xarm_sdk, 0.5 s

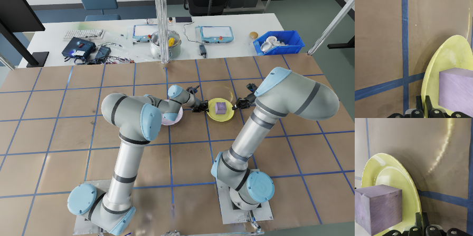R 521 -424 28, -1 69 -72, 1 -72 -69, 4. L 518 -244 24, 0 -70 -72, 1 -72 70, 6. Camera -110 -14 1038, 50 -3 -87, -6 -100 0
right.set_servo_cartesian([520.7, -424.4, 27.6, -136.0, 0.2, 0.7])
right.set_gripper_position(35)
left.set_servo_cartesian([518.2, -244.1, 23.6, 136.0, 0.3, 0.7])
left.set_gripper_position(59)

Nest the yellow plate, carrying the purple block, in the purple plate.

right.set_servo_cartesian([520.4, -414.8, 67.0, -136.0, 0.1, 0.7])
right.set_gripper_position(0)
left.set_servo_cartesian([518.1, -234.5, 63.3, 136.0, 0.3, 0.7])
left.set_gripper_position(0)
